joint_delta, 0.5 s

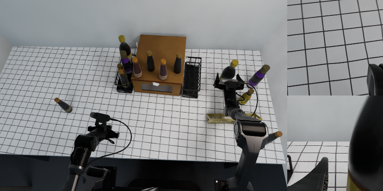R joints -1 127 -66 -1 -51 4, 575 -317 114, 99 -2 -12, -2 -100 -1, 99. L joints -7 50 -37 -6 50 7, 214 273 179, 52 -8 -85, -15 -99 0, 0. Camera -6 2 1029, 42 13 -90, 11 -99 -10

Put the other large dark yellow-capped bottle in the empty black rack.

R499501501498492501426
